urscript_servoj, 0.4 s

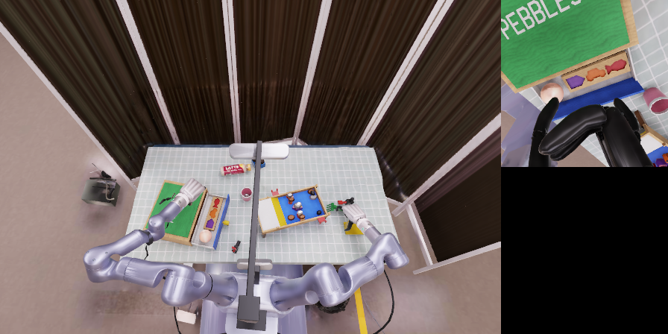R joints 27 -70 -5 -56 -102 52 34, 367 -437 57, -16 52 -84, 96 29 -1, 96, tips -39 72 132, -48 154 136, -43 80 79, -55 82 65, -70 76 55. L joints -13 -56 -56 -119 1 17 117, 396 281 210, -9 -15 -98, 83 -55 0, 69, tips 32 82 126, 50 136 140, 44 69 83, 55 73 67, 70 70 57. Camera -106 -2 1348, 51 3 -86, 4 -100 -1
servoj([0.4626, -1.2280, -0.0856, -0.9817, -1.7774, 0.9142, 0.5854]) # right
rq_move(13) # right
set_thumb([-0.039, 0.072, 0.132]) # right
set_index([-0.048, 0.154, 0.136]) # right
set_middle([-0.043, 0.080, 0.079]) # right
set_ring([-0.055, 0.082, 0.065]) # right
set_little([-0.070, 0.076, 0.055]) # right
servoj([-0.2264, -0.9749, -0.9729, -2.0725, 0.0168, 0.3007, 2.0429]) # left
rq_move(77) # left
set_thumb([0.032, 0.082, 0.126]) # left
set_index([0.050, 0.136, 0.140]) # left
set_middle([0.044, 0.069, 0.083]) # left
set_ring([0.055, 0.073, 0.067]) # left
set_little([0.070, 0.070, 0.057]) # left

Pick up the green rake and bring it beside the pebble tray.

servoj([0.4980, -1.0066, -0.0001, -1.2815, -1.5838, 0.7615, 0.3133]) # right
rq_move(16) # right
set_thumb([-0.039, 0.072, 0.133]) # right
set_index([-0.048, 0.155, 0.136]) # right
rq_move(66) # left
set_thumb([0.031, 0.082, 0.126]) # left
set_index([0.050, 0.135, 0.140]) # left
